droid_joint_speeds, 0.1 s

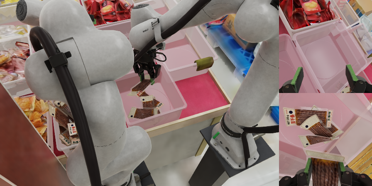R joints 29 3 1 -136 14 122 78, 347 -23 211, -33 4 -94, -78 -57 25, 50. L joints 3 0 -3 -124 -62 133 68, 618 151 394, 38 -65 -66, -52 -74 42, 83. Camera -283 304 1113, 53 -24 -82, -41 -91 0

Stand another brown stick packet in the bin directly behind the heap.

[-0.18, 0.26, -0.13, 0.48, 0.40, -0.42, -0.27, 0.87, 0.04, -0.12, 0.03, -0.17, -0.32, -0.21, 0.51, 0.08]
